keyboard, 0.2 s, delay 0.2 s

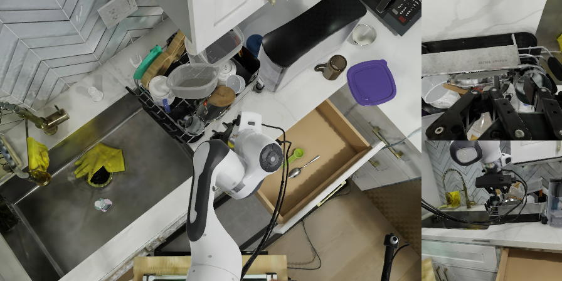R 27 1203 297, -32 84 43, -80 -1 -60, 38. Camera 1642, 0 98 21, 100 0 0

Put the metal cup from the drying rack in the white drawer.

> a11 w2 i1 q2 x1
